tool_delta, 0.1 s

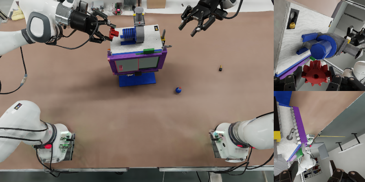R 217 494 466, -61 48 -63, 58 -27 -77, 64. L -114 508 471, 94 31 -16, 35 -82 45, 56. Camera 935, -1 94 35, 100 1 0

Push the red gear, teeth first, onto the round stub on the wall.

R486498507503488512501 L474538513485495498459
